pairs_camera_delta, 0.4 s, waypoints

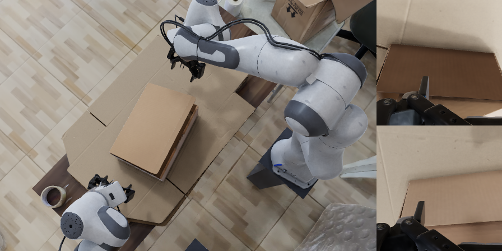R -23 -197 1251, -22 53 82, 81 57 -14, 88. L -248 203 1151, 14 -15 98, -94 -33 8, 88. Camera 1375, 0 -24 -97

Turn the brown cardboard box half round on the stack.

R: position x=-5 y=+10 z=+8 rotation rx=-0.7 ry=-2.4 rz=-6.5 | L: position x=-4 y=-10 z=+13 rotation rx=+0.3 ry=+1.3 rz=+4.8
